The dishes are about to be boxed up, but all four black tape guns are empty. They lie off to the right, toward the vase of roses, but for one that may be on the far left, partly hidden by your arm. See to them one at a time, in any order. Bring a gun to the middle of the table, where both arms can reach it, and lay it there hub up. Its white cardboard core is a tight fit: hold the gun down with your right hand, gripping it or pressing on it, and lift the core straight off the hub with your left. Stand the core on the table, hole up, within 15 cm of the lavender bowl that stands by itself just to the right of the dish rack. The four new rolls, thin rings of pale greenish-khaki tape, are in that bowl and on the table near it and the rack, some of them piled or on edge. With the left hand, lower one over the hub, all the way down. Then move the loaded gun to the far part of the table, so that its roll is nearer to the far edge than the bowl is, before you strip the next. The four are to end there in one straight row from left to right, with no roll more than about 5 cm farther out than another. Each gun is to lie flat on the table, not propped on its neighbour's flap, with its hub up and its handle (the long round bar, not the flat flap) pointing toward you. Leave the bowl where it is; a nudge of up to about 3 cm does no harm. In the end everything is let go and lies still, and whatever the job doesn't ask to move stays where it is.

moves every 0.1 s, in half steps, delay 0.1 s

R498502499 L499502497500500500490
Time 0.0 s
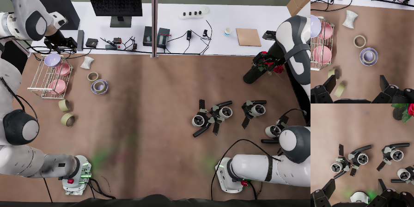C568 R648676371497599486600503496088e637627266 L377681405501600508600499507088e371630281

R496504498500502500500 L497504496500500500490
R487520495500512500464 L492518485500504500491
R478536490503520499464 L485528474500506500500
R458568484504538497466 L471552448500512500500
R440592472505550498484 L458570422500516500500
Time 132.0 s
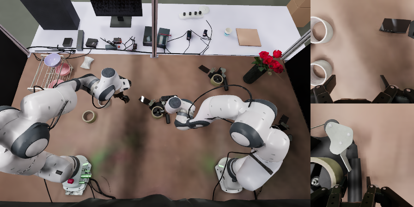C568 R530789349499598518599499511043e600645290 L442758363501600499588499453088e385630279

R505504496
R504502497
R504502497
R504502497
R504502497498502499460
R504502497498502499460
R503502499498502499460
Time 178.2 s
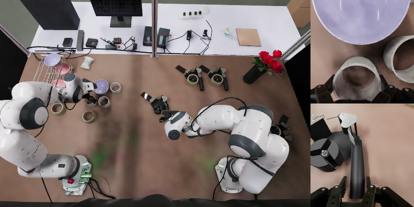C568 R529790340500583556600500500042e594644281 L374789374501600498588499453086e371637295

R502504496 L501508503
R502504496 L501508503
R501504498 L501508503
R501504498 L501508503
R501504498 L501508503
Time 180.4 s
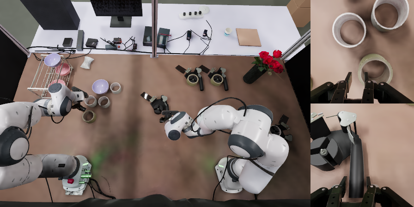C568 R530791339501583556600499500042e594644282 L368772348500600499588500453028e370625264

L490508493
L491504500
L492502502
L492500502
L491500504
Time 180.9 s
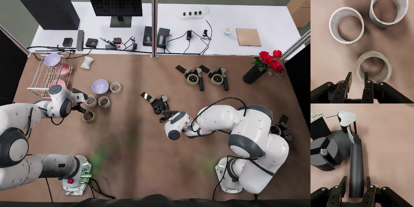C568 R530791339501583556600499499042e594644282 L368773346500600498588500453028e370625263

L492500502
L494500503
L496500503
hold
hold
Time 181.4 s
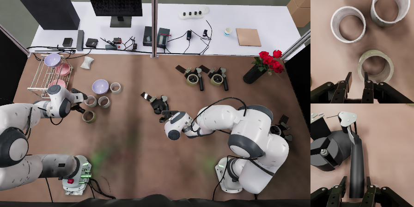C568 R529791340501583556600499500042e594644282 L367773346500600499588500453028e370625263

hold
hold
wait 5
L501504503
L502506501
L502520501
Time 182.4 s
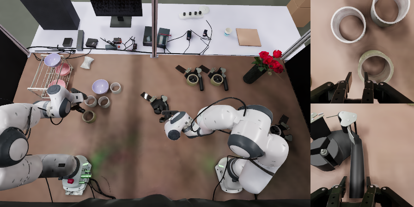C568 R529791340501583556600499500042e594644282 L367773346500600499588499453028e370625263

L502530501
L502546501
L501556498
L502554496
L502550496
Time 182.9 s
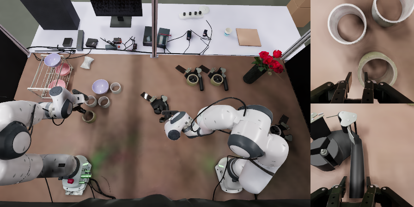C568 R529791340501583556600499500042e594644282 L367779346500600499588500453028e370626269

L501532498
L502518501
L501504503
hold
L502496501
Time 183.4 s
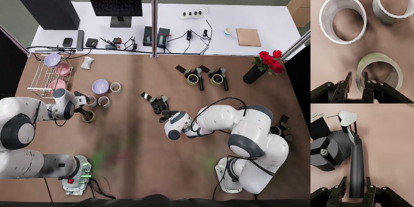C568 R529791340501583556600499500042e594644282 L367785346500600498588499453028e370628276

hold
L501498498503500499472
L501498498503500499472
L502498496500500500474
L501498494500500500489
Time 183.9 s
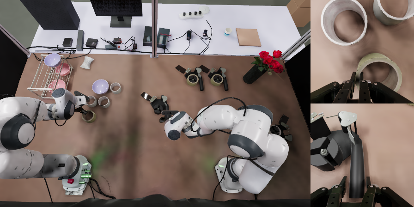C568 R529791340501583556600499500042e594644282 L367785347500600499588499453011e370628276

L501498494500500500490
L501498494500500500490
L501498494
L501498494
L503498495
L503498495
L503488495
L503478495
L511448497
L517418498
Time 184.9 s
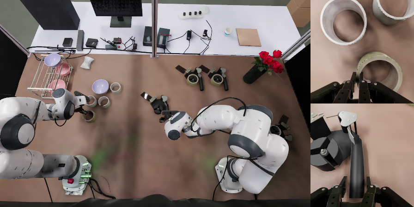C568 R529791340501583556600499500042e594644282 L367784346500600499588499453010e370628274

L542412502
L562414507503498499490
L599434511505496498490
L627454510505496498490
L655468512504494497490
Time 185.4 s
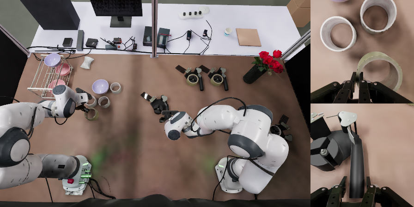C568 R529791340501583556600499500042e594644282 L377773347501600501587499451010e372625264

L674472515503494499490
L685470523504494497490
L692468532504494497490
L695474535504494497490
L697480539501494498490
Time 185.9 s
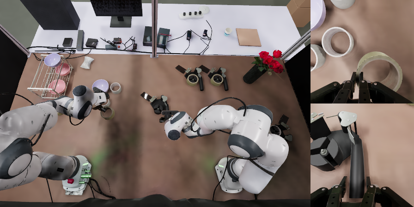C568 R529791340501583556600499500042e594644282 L410768348503600506587500451010e377625262

L698488542501494498490
L699492545
L701496546500496500490
L701496548500496500490
L703496549500494500490
